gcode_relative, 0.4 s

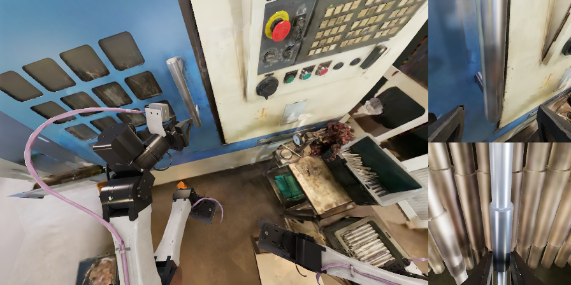R 13 -614 17, -11 12 -99, -74 -67 0, 13. L 229 231 551, 95 -6 -32, -2 -99 13, 59. Camera 55 -6 890, 35 29 -89, 33 -93 -17

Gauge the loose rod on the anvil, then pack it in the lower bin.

T1 G91 G1 X-0.4 Y-0.3 Z0.0 A0.0 B0.0 C0.0 S0.0
T2 G91 G1 X0.0 Y0.0 Z0.0 A0.0 B0.0 C0.0 S60.3
